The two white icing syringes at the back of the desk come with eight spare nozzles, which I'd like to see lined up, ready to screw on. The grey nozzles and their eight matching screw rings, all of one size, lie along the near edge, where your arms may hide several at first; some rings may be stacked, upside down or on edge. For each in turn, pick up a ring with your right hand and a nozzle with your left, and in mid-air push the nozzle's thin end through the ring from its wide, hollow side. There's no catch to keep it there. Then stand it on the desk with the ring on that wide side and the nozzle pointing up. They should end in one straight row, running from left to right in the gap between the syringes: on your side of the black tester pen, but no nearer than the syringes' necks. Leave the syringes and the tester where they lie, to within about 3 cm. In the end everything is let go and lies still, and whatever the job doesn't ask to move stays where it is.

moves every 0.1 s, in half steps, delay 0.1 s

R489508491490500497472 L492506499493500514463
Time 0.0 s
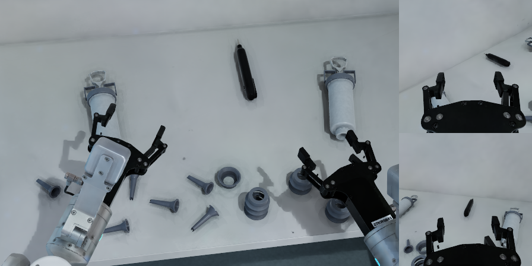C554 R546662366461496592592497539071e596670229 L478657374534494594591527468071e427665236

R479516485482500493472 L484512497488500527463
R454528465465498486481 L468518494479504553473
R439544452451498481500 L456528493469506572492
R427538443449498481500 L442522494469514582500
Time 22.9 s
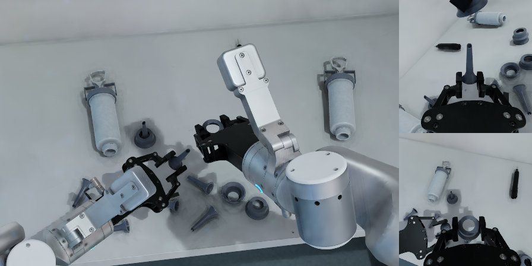C554 R503653366461553575589500546031e601632286 L493675366571510570563534431020e406630262

R468506504 L534496508482504443490
R478504503 L524500504488506463490
R490502501 L512500503493504482490
R496502500 L504502502
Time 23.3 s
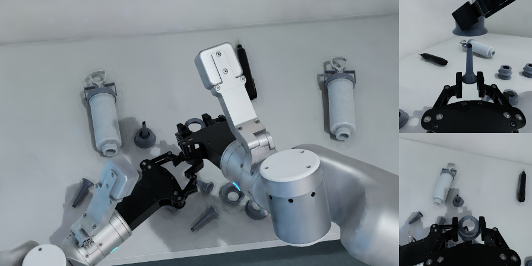C554 R497654367461553575589500546031e596632288 L499673367573492567568501426020e414639264

hold
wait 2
R498504500 L500498500
R496510500
R496520498 L500486500
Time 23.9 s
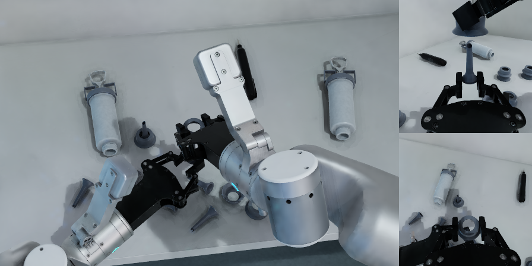C554 R497654367461552576589500546031e595633288 L499674368573491567568500426020e415640264

R496528496 L500476500
R498528496 L496466502
R500526496 L496466504
R500518498 L496474504
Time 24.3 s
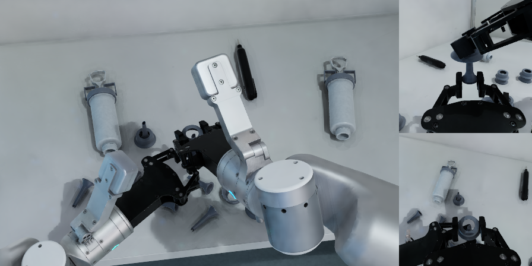C554 R496658367461552576589500546031e595634287 L500670367574491567567499426020e413638263

R502512498 L498482504
R502506500 L498490504
R500504500 L498494502
R500504500 L496496502
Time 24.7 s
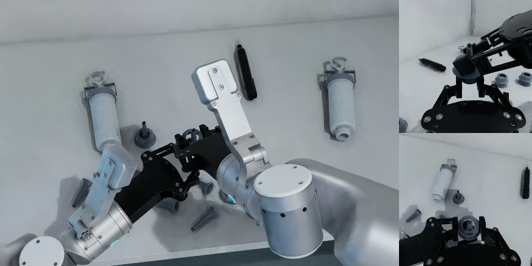C554 R496659367461552576589500546031e595635287 L500667367574491567567499426020e412637263

L496496502
L498496502
hold
hold
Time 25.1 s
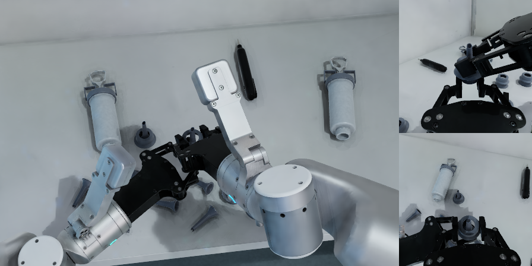C554 R496660367461553576589500546031e595635287 L499667367573491567567500426020e412637263

hold
hold
R500500500500498500514
R500500500500498500509
R502500500500500500506
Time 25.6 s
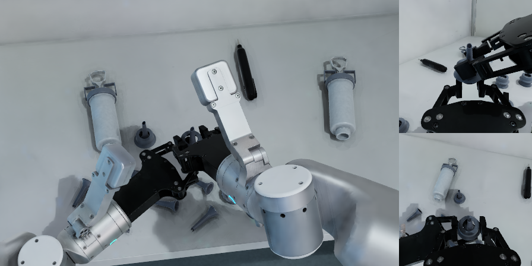C554 R496660367460553575588500547036e595635287 L499667367573491567568500426020e412637263

hold
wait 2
R500494502
R498488504
R498482506
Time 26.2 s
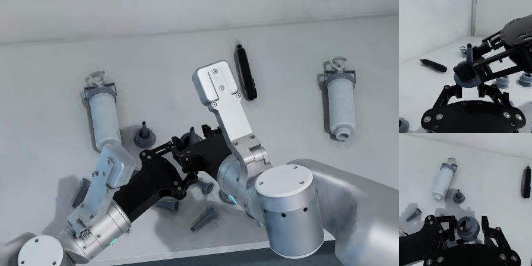C554 R496659367460553575588500547040e595634287 L499667368573491567568500426020e412637263

R498480506
R498486504
R498492502
hold
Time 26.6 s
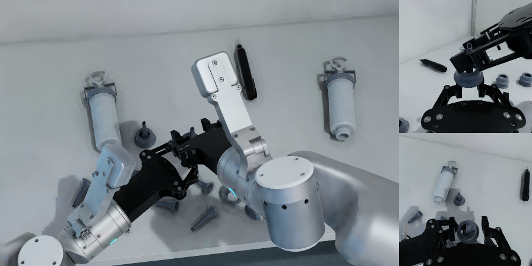C554 R496657367460553575588500547040e595634287 L499667368573491567568500426020e412637263

hold
hold
hold
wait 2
R500500500498500500461
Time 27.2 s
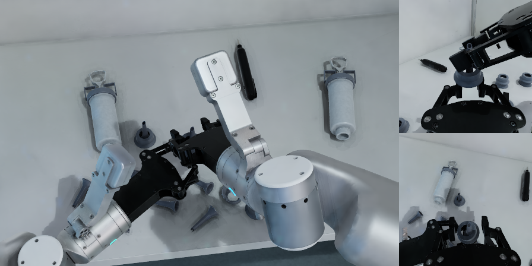C554 R496657367460553575588500547040e595633287 L499667368573491567568500426020e412637263

R500500500498500500461
R500498502500500500473
R500500500500500500493
hold
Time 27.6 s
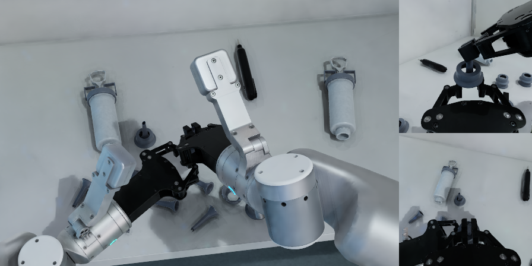C554 R496657367460553575588501547006e595633288 L499667367573491567567500426020e412637263

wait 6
L500502500500500500514
L500502500500500500509
L500500500500500500506
hold
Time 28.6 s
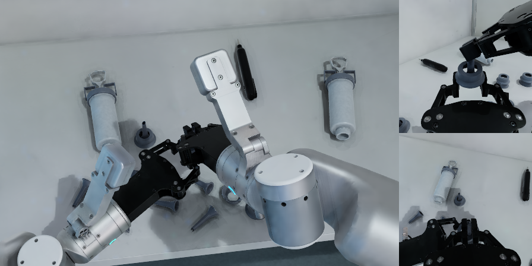C554 R496657367460553575588500547006e595633288 L499667368573491567568500426028e412637263

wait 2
L502504500
R500498500 L502508500
R500494500 L498520498
R500490500 L496530494
R498494506 L477534483
